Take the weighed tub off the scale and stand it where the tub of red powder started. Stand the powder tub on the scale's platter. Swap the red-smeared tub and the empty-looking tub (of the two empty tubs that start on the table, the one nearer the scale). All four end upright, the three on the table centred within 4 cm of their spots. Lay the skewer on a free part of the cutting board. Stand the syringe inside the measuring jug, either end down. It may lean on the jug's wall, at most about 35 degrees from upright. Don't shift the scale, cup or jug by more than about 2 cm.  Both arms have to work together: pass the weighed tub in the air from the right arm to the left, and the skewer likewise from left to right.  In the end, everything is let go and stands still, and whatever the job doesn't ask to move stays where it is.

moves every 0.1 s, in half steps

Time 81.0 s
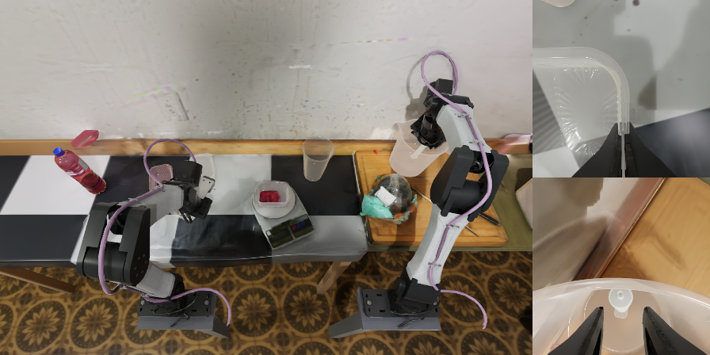C558 R631691400536590525553502415028 L440719356496596529592514465001

hold
hold
hold
L500500500500500500532
L500500500500500500532
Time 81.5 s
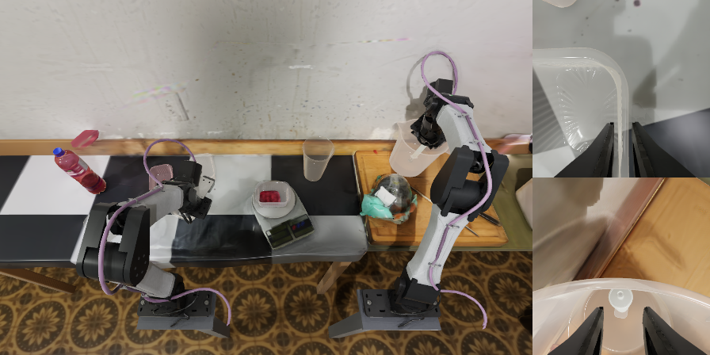C558 R631691400536590525553502415028 L440719356496596529592514465013

L500500500500500500519
hold
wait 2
R502482492500502496500 L501488489496500500500
R502466486500502491500 L501474478490498502500
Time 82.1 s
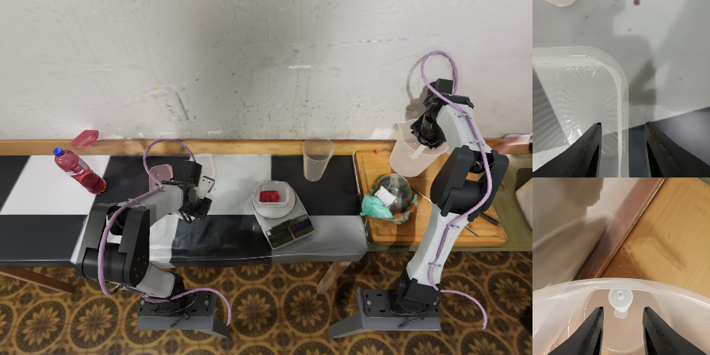C558 R631691400536590525553502415028 L440719355496596528592514465032

R500440480500504485500 L504456482493498501500
R499416478504504482500 L507440494497496501500
R490394482507500479500 L496428527507486499500
R487376490513496477500 L485424552514476498500
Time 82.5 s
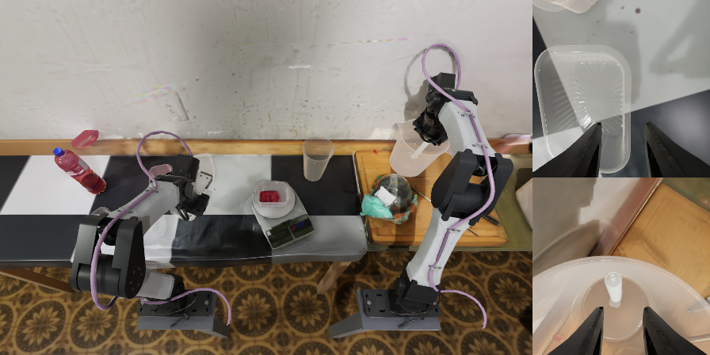C558 R629681397542587527553500415028 L440710356496596529593514467032

R473366468514486480515 L448444580516456499500
R459366441510476483515 L414464597513440500500
R452392399502468490533 L390486610513432501500
R448424373494464495525 L389494618513432500500
